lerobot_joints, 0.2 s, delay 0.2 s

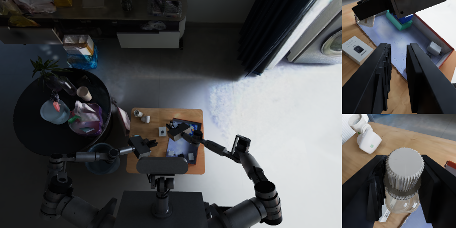R joints -9 69 29 -50 -6 12 70, 510 -23 110, 59 56 -59, 55 -81 -21, 26. L joints 15 48 -10 -85 34 14 -103, 356 75 189, 34 -74 -57, -77 -57 29, 14. Camera 63 -20 1529, 35 -1 -94, 2 -100 1
{"right_j1.pos": -8.8, "right_j2.pos": 69.5, "right_j3.pos": 29.0, "right_j4.pos": -50.1, "right_j5.pos": -5.8, "right_j6.pos": 12.1, "right_j7.pos": 69.5, "right_grip.pos": 36, "left_j1.pos": 15.1, "left_j2.pos": 48.0, "left_j3.pos": -9.5, "left_j4.pos": -85.5, "left_j5.pos": 34.2, "left_j6.pos": 14.1, "left_j7.pos": -103.1, "left_grip.pos": 20}

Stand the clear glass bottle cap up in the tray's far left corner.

{"right_j1.pos": -9.3, "right_j2.pos": 73.3, "right_j3.pos": 31.8, "right_j4.pos": -38.0, "right_j5.pos": -15.2, "right_j6.pos": 7.6, "right_j7.pos": 61.8, "right_grip.pos": 0, "left_j1.pos": 15.1, "left_j2.pos": 47.8, "left_j3.pos": -9.6, "left_j4.pos": -85.3, "left_j5.pos": 34.3, "left_j6.pos": 14.1, "left_j7.pos": -103.1, "left_grip.pos": 20}
